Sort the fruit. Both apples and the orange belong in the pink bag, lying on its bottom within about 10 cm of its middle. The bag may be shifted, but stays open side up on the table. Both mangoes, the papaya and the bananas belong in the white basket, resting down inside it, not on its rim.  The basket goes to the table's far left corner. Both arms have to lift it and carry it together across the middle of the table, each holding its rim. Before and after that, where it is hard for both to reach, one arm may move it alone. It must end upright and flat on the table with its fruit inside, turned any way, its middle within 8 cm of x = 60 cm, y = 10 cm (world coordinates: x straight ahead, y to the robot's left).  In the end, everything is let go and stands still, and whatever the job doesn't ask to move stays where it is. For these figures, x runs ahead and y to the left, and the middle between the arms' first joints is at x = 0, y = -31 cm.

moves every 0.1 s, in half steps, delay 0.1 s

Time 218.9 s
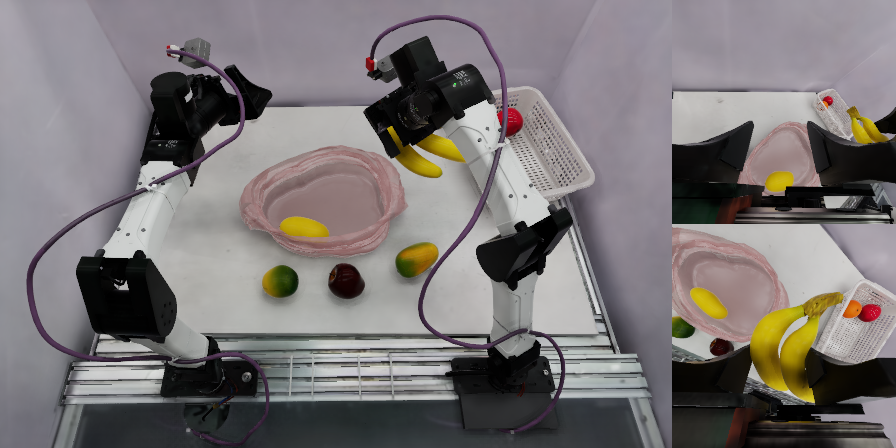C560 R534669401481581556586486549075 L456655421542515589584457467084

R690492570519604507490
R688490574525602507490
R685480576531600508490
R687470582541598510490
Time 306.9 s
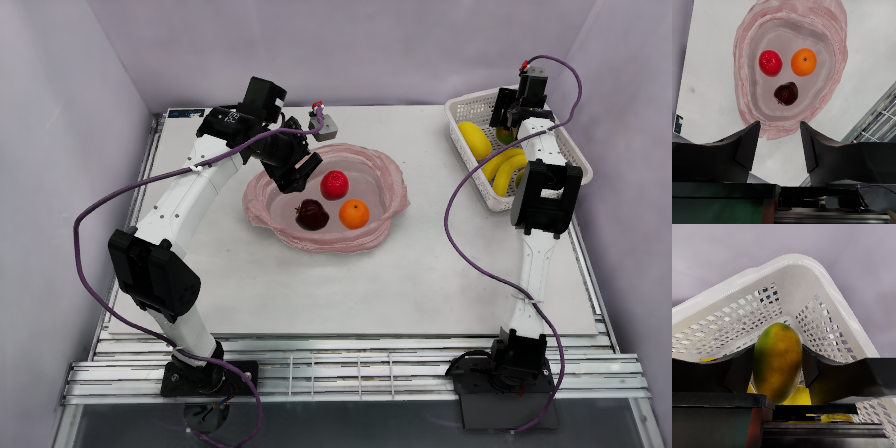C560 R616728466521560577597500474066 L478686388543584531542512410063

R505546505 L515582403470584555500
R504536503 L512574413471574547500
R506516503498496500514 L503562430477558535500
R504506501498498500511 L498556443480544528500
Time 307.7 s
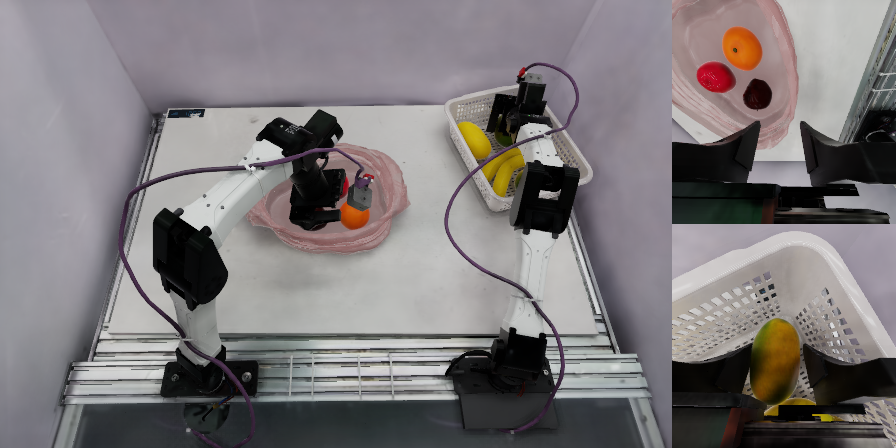C560 R617734467519561577597500476077 L485700375524597502488505401063

R496498497 L488520470485506510500
R496498497 L488518472485504510500
R496498497 L491516475487504508500
L494512481491502507500
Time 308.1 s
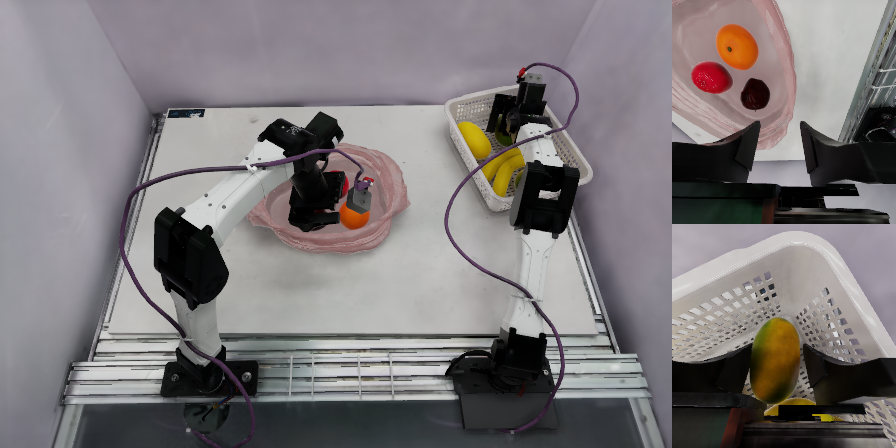C560 R617734467519561577597500476077 L484702373521598499486502401063

R498498498 L498506488494502503500
R498496498 L499502494
R498496500
R498496500
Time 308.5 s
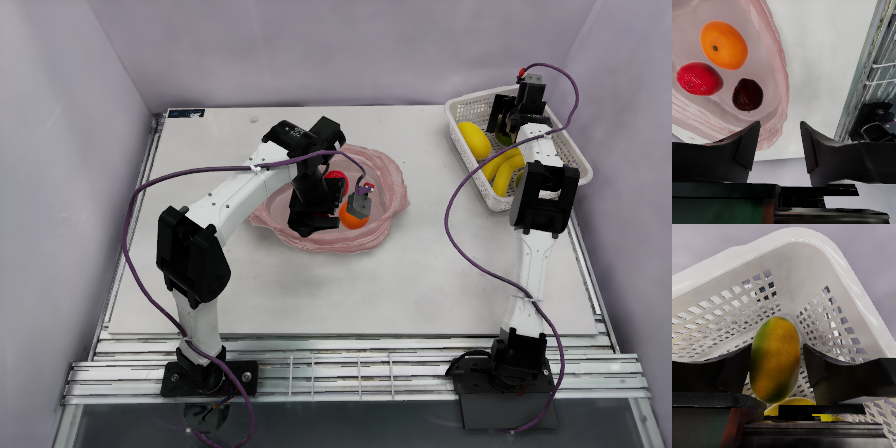C560 R617735467519561577597500476077 L483703371519598496485498401063

R498496500
R498496500
R498496500
R498496500
R498496500
R498496500
R498496500
R500496500
R500494502
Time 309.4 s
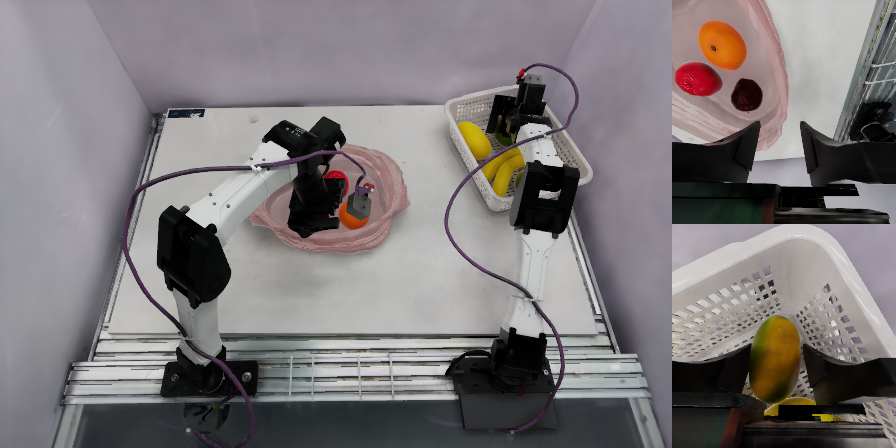C560 R617735467519562576597500476077 L483703371519598495485498401063

R500492502
R500492502
R496462483
R492432467
R491390432501512504500
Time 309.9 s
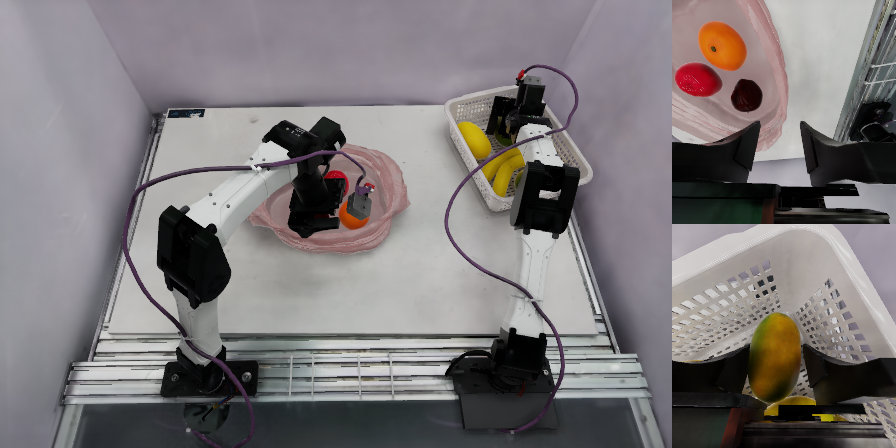C560 R617736464518563575597500476077 L483703371519598495485498401063

R491350416507524507500
R495350388506550515500
R502370369505574521500
R508422350503594525500
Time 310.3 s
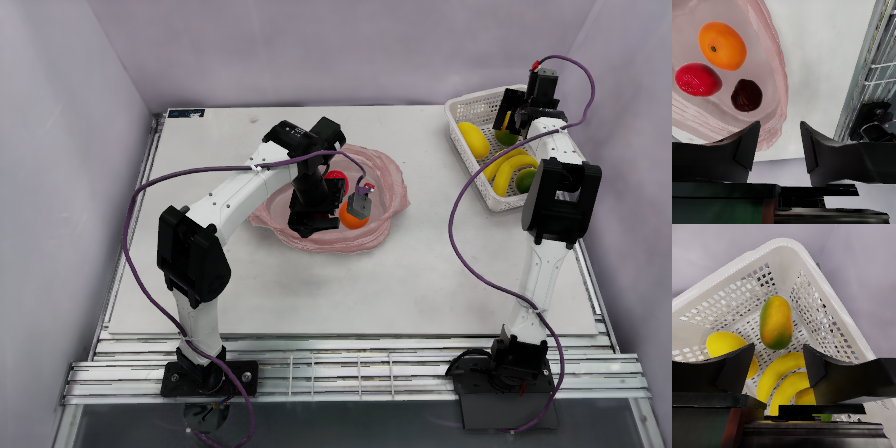C560 R615712448526562574592506462077 L483703371519598495485498401063

R510470338500606526500
R515504332503608523500
R523514334508608517500
R527512346513598508473
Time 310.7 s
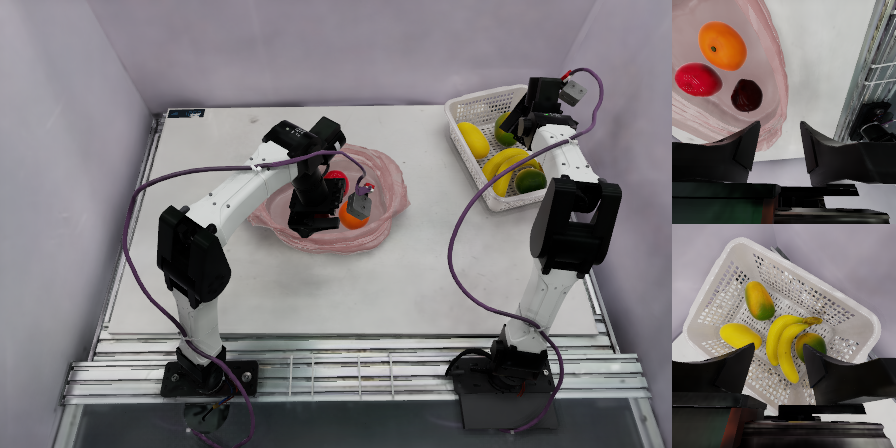C560 R614705427545565561570516430077 L483703371519598495485498401063

R529502363518588500473
R528498383519572494480
R526500397515560492500
R524504414511546491500
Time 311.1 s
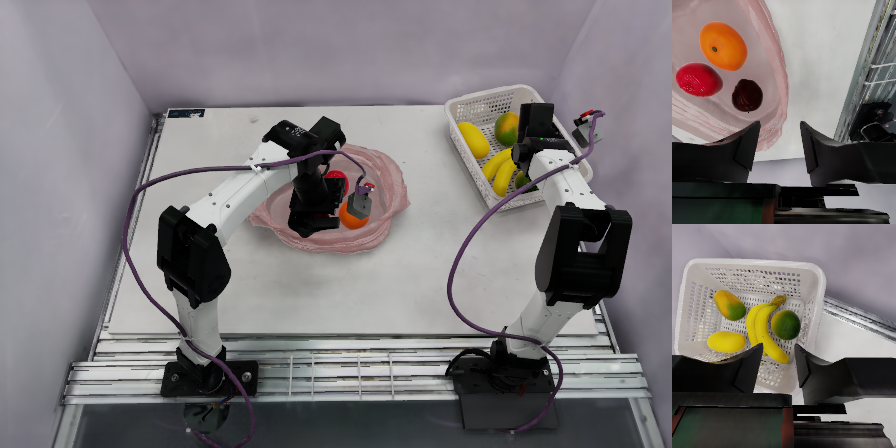C560 R615705405564562545537526411050 L483703371519598495485498401063

R522506428505536493500
R519508452501524492500
R516510470497518494500
R513512482495512493500
